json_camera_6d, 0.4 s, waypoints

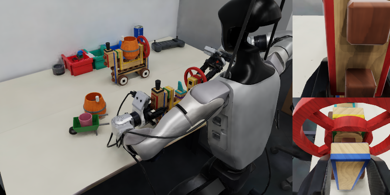R 210 -73 946, -70 70 -13, -59 -46 66, 31. L 53 32 874, 80 -35 49, 61 46 -65, 31. Camera 625, 0 -82 -57
{"right": {"position": [0.210, -0.073, 0.946], "rotation": [-0.407, -0.539, -0.738, -0.590, -0.462, 0.662], "gripper": 0.031}, "left": {"position": [0.053, 0.032, 0.874], "rotation": [-0.003, -0.818, -0.576, 0.606, 0.457, -0.652], "gripper": 0.031}}

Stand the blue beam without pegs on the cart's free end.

{"right": {"position": [0.207, -0.071, 0.942], "rotation": [-0.429, -0.513, -0.743, -0.597, -0.456, 0.660], "gripper": 0.000}, "left": {"position": [0.054, 0.032, 0.874], "rotation": [-0.008, -0.817, -0.577, 0.604, 0.456, -0.654], "gripper": 0.000}}
